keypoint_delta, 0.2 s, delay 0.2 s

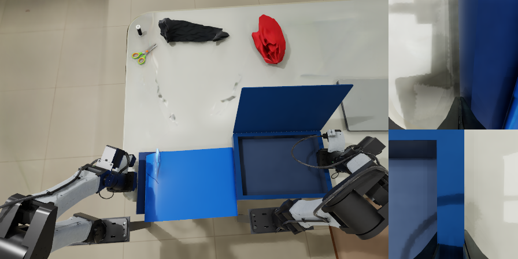R 462 897 219, -2 91 41, 100 1 3, 17. L -241 926 113, 30 95 -1, 95 -30 -1, 0. Camera 952, -2 94 34, 100 2 0

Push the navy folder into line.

R497498499518502498484501497 L529502505504498503504498502
